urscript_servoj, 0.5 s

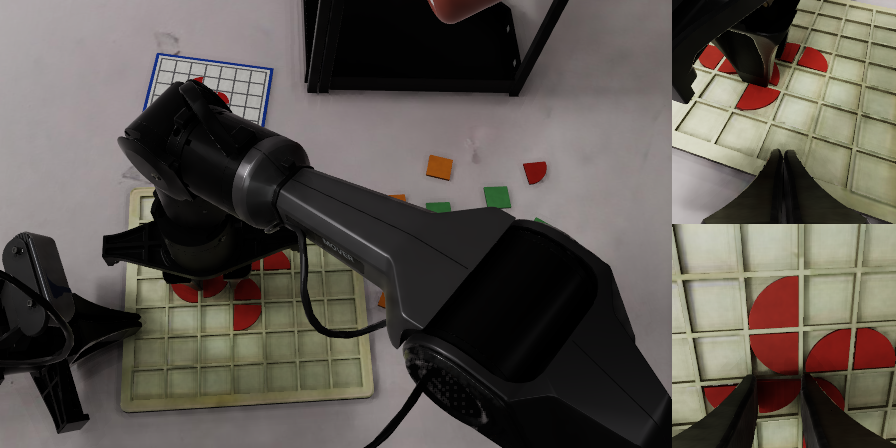R joints 50 133 -104 -4 67 50, 300 33 20, 3 -9 -100, 4 -100 9, 23. L joints -5 119 -22 64 -59 -7, 251 111 15, 30 -78 -55, -93 -37 2, 0. Camera 5 -1 702, 45 -10 -89, -3 -99 10
servoj([0.8773, 2.3127, -1.8071, -0.0719, 1.1701, 0.8667]) # right
rq_move(195) # right
servoj([-0.0938, 2.0823, -0.3846, 1.1183, -1.0258, -0.1144]) # left
rq_move(255) # left

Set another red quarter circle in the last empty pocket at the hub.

servoj([0.8950, 2.3080, -1.7909, -0.0295, 1.1569, 0.8633]) # right
rq_move(223) # right
servoj([-0.0964, 2.1040, -0.3747, 1.1125, -0.9265, -0.1210]) # left
